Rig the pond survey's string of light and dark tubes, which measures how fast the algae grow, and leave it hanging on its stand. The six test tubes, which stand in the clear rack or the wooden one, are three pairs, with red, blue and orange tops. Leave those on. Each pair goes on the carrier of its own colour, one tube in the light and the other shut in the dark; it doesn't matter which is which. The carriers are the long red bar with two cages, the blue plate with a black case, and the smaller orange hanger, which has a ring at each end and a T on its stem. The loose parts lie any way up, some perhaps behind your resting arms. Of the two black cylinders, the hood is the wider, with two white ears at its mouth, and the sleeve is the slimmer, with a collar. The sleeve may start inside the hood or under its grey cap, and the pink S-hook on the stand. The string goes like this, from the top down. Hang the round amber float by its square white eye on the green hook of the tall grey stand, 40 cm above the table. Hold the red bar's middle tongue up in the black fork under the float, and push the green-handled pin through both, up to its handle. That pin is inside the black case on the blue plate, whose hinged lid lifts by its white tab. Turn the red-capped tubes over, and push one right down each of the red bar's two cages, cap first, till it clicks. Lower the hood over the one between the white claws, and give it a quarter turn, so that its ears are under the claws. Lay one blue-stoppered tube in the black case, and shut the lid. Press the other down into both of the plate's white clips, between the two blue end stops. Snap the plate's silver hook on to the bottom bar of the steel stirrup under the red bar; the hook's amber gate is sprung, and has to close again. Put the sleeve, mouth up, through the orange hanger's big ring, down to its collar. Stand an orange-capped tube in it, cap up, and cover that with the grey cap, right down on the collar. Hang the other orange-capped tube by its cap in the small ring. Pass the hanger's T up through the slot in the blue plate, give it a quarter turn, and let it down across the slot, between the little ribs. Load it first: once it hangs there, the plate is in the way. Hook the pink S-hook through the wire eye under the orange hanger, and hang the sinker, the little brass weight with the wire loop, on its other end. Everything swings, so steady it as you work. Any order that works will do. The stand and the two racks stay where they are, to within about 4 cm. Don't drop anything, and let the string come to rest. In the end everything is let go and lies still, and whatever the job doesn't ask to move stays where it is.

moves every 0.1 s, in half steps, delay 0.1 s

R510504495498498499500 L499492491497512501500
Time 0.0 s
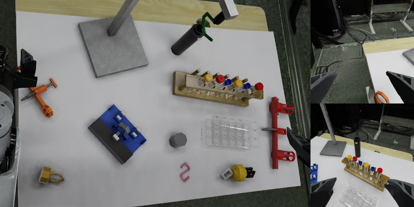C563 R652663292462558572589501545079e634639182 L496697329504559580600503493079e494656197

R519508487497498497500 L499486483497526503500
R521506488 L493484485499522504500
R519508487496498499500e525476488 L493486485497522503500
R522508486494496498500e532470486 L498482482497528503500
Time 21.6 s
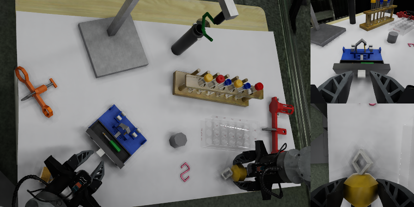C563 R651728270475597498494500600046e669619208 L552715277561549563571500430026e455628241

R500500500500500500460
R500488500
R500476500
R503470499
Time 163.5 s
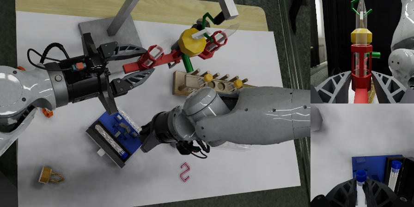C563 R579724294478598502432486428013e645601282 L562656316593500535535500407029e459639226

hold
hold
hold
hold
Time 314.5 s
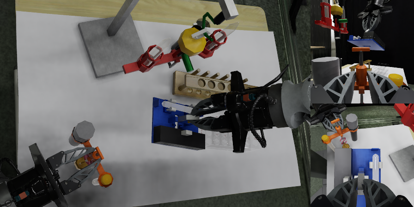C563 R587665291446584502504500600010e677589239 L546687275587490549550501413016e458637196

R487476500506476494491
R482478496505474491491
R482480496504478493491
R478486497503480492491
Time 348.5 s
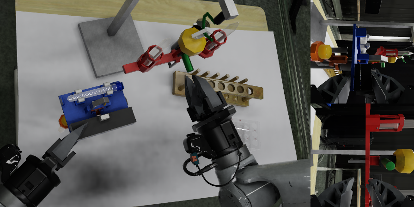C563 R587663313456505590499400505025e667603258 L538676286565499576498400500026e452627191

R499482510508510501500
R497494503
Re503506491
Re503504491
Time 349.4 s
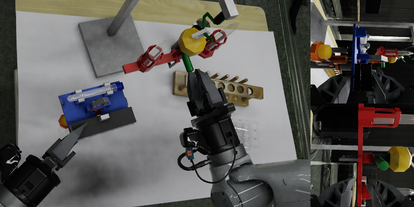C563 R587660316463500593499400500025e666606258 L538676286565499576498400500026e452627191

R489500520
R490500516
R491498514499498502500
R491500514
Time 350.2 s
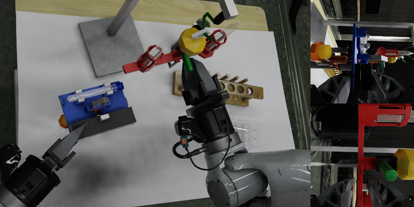C563 R584660321463500593499400500025e665607260 L538676286565499576498400500026e452627191

R497502508499498502500
R494500504
R496498507
R496500507
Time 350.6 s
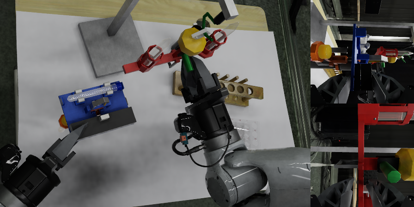C563 R584661322462500593500400500025e665607260 L538676286565499576498400500026e452627191

R495500509
R495500509
R496498507
R494498506
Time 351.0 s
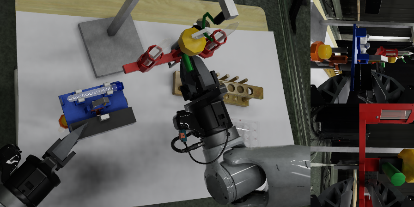C563 R584661324462501593500400500025e664607261 L538676286565499576498400500026e452627191

R493500508
R493500508
R495498509
R496498505
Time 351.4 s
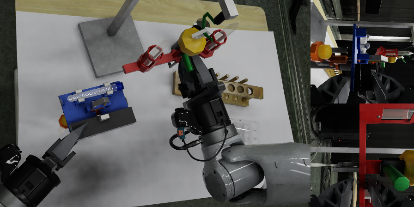C563 R583661325462501593500400501025e664608262 L538676286565499576498400500026e452627191

R497498503
hold
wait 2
R497500501502498501475
R500500500502498501475
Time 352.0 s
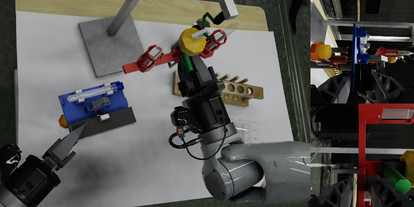C563 R582661326462500592500400500025e663608262 L538676286565499576498400500026e452627191

R500498500500500500488
R501500498500500500493
R501500498500500500493
R501500498500500500493
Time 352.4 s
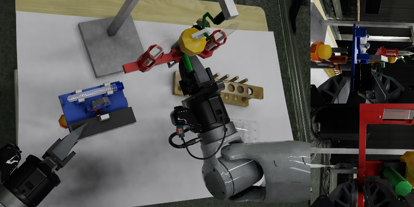C563 R582661326461500592500400500008e663608262 L538676286565499576498400500026e452628192

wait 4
L510506514499498502490e509514503
L541520546499492502490e534550518
L584528582499490502490e566588542
L624518600499494502490e587602568
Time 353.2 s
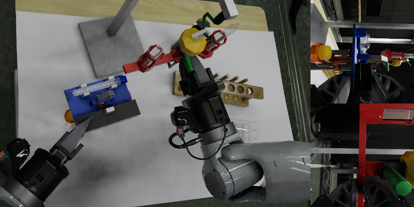C563 R582661326461500592500400500008e663608262 L543679293562500578499400501026e457634194

L634496597e585586580
L601484564e561554563
L546490526e526520530
L509502505
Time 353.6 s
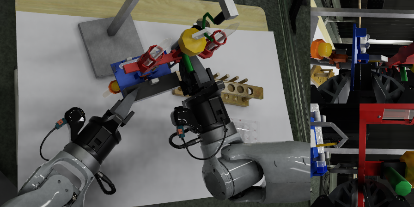C563 R582661326461500592500400500008e663608262 L565679308561500580499400500026e471648205

L500506500
hold
hold
hold
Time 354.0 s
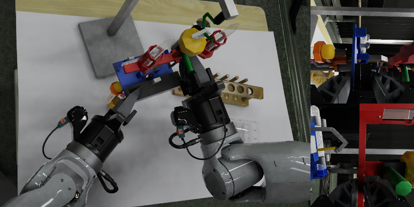C563 R582661326461500592500400500008e663608262 L565679308561500580500400501026e471649206

hold
hold
hold
hold
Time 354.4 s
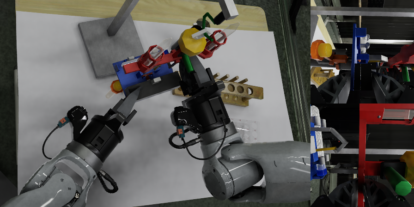C563 R582661326461500592500400500008e663608262 L565679308561500580500400501026e471649206

hold
hold
hold
hold
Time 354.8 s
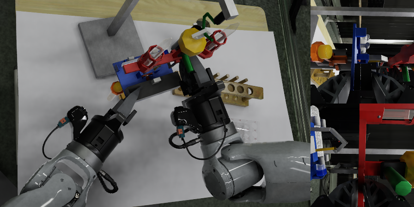C563 R582661326461500592500400500008e663608262 L565679308561500580500400501026e471649206

hold
hold
hold
hold
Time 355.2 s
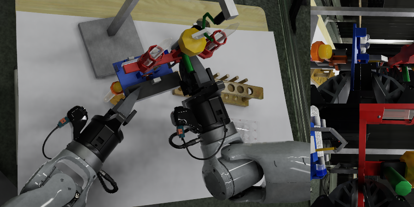C563 R582661326461500592500400500008e663608262 L565679308561501580500400501026e471649206

hold
hold
hold
hold
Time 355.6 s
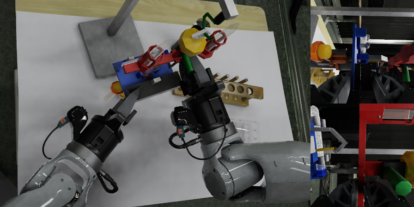C563 R582661326461500592500400500008e663608262 L565679308561501580500400501026e471649206

hold
hold
hold
hold
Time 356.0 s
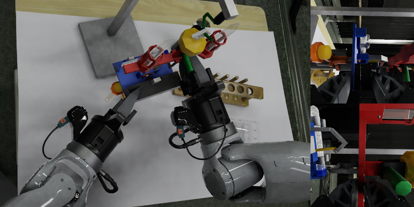C563 R582661326461500592500400500008e663608262 L565679308561501580500400501026e471649206

hold
hold
hold
hold
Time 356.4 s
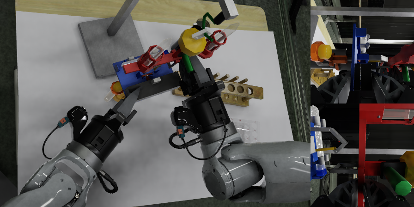C563 R582661326461500592500400500008e663608262 L565679308561501580500400501026e471649206

hold
hold
hold
hold
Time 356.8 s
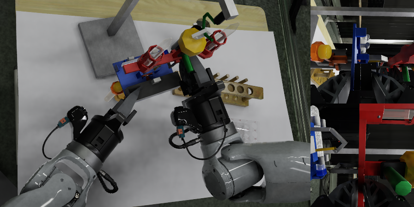C563 R582661326461500592500400500008e663608262 L565679308561501580500400501026e471649206

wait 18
L507496504
L516494508
L523492508
L521496507
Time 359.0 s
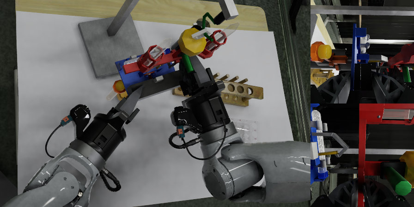C563 R582661326461500592500400500008e663608262 L567679309561501580500400501026e472649207

L519498506
L518498508
L519500506
L518500508
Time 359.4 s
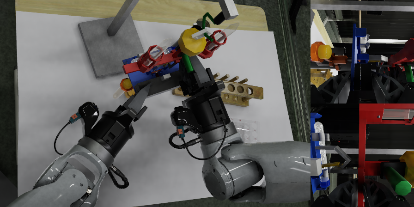C563 R582661326461500592500400500008e663608262 L570678310561501580500400501026e475651208

L519502506
L517500506
L513498505
L508498503
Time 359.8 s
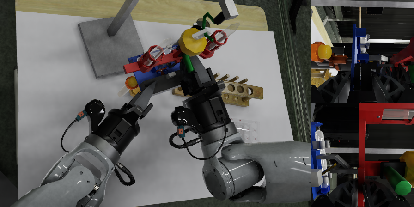C563 R583661326462500592500400500008e663607262 L574678312561501580500400501026e477652210

hold
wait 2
L499504497
L497510497
L495512496
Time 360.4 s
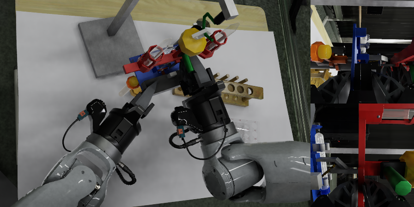C563 R582661326461500592500400500008e663608262 L574679312560501580500400501026e478652210

L495512496
L497508497
L497504497
hold
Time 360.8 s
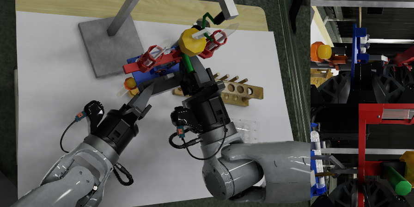C563 R582661326461500592500400500008e663608262 L573680312561501580500400500026e478652210

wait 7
L500500500502500501518
L500500500502500501518
L500504500500500500515
L500508500
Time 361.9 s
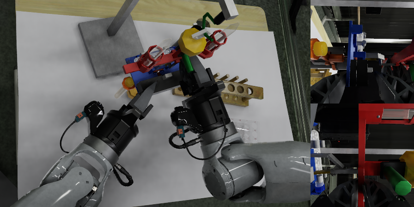C563 R582661326461500592500400500008e663608262 L573679311561499579499400499041e478652210

L500510500
L498512499
L498512499
L485512482
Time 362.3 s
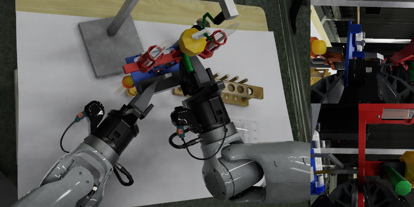C563 R582661326461500592500400500008e663608262 L573679311561498579499400499042e477652209

L471512462
L478514471
L481508475
L478502471
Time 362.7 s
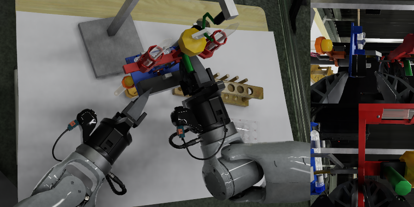C563 R582661326461500592500400500008e663608262 L570679307561498579499400499042e474650206

L479506469
L489508483
L485492482
L479476476
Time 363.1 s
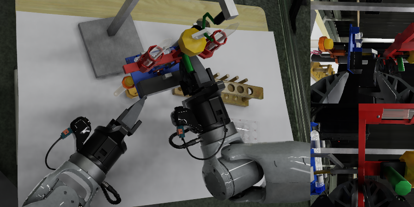C563 R582661326461500592500400500008e663608262 L567678303561498579499400499042e471648204

L486486480
L494504492
L497512497
L498514499
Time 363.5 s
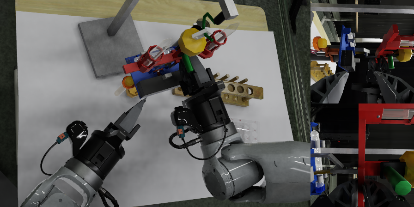C563 R582661326461500592500400500008e663608262 L565673300561498579499400498042e467645201

L498514499
L498514499
L498512499
L498512499
L498508499
L498508499
L499508497
L499506497
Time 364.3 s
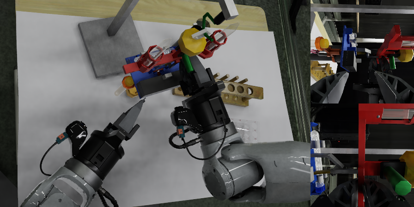C563 R582661326461500592500400500008e663608262 L564674300561499579499400499042e467645201

L501506498
L501504498
L501504498
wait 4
L497492501506502506500e492496506
L491460508523510519500e472482520
L483416511546518533500e445464538
L480386510563524545500e426442551
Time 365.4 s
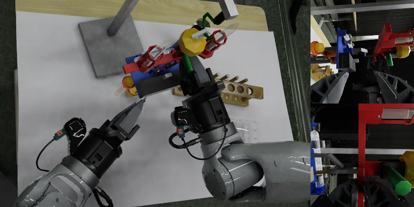C563 R582661326461500592500400500008e663608262 L563669300565497576509401488042e462642204

L479372499573526552500e418422554
L479372487578526556500e421408547
L484384473574524555500e431402536
L485404470566520548500e446406522
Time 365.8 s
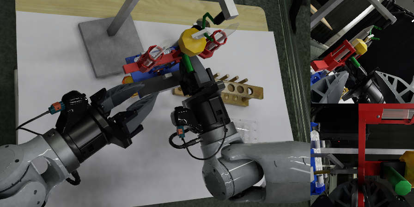C563 R582661326461500592500400500008e663608262 L559646299580490559536430438042e448627213

L491428471552516539500e462422512
L494458481532510524500e477450505
L499482491512504508500e491480501
L501496496
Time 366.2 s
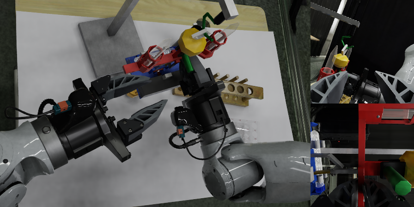C563 R582661326461500592500400500008e663608262 L557634294587493548542462418042e440614215

hold
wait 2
L501502504506502502500e501506503
L501510517515506505500e511524506
L498524535526508511500e521546512
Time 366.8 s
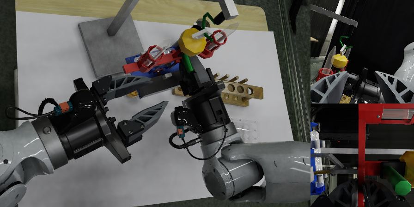C563 R582661326461500592500400500008e663608262 L557634294588493547542464417042e440614216

L493544552533508515500e533564514
L484564564531508519500e542572514
L479580569526504524500e547572512
L474584565518502523500e548564508
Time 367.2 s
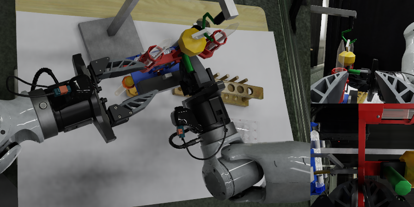C563 R582661326461500592500400500008e663608262 L557642301592493538537488408042e446625218

L474572550509500516500e540550505
L480550533503498510500e527530503
L491522514e511512499
L497504503
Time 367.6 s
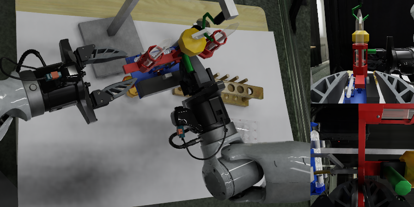C563 R582661326461500592500400500008e663608262 L553656311593501537537501407042e454636220

L499500502
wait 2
L513500505
L526500511
L532500513
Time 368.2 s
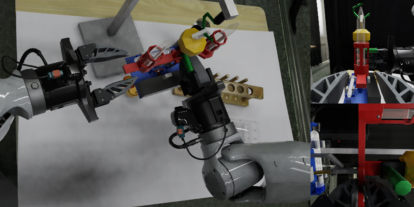C563 R582661326461500592500400500008e663608262 L553656312593502537537501407042e455636220

L526500511501500498500
L520500509
L511502506
L509502505
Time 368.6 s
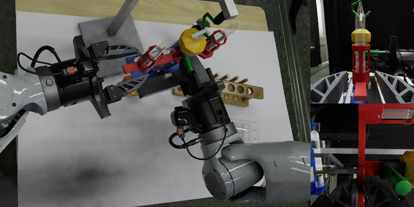C563 R582661326461500592500400500008e663608262 L559656314593501536536501407042e459639223

L513502506
L515500505
L515500505
L513500506499500497500
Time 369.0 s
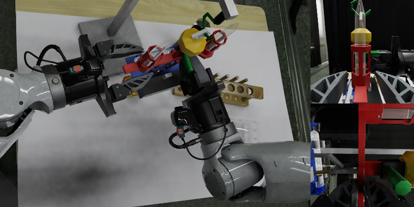C563 R582661326461500592500400500008e663608262 L562656315593501537537501407042e460640224

L507500504
hold
hold
hold
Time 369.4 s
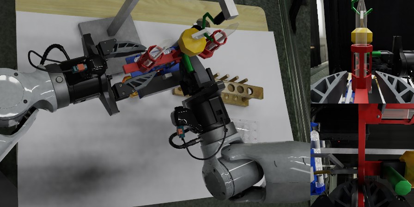C563 R582661326461500592500400500008e663608262 L563657316593500537537500407042e461641225

L500500500500500500460
L500500500500500500460
L500500500500500500471
L500500500500500500471
